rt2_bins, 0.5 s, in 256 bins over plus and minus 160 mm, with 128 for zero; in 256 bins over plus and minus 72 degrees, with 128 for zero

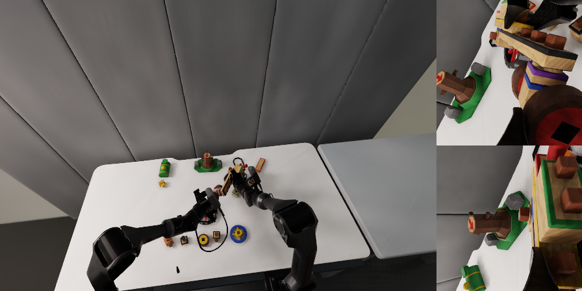R 458 -154 130, 78 18 -59, -50 -37 -78, 31. L 355 -41 153, 69 -48 -55, -73 -45 -51, 51. Camera -75 -47 1007, 65 -4 -76, -9 -100 -3

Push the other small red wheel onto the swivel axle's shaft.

0 128 128 128 128 128 128 255 132 127 125 128 128 128 227
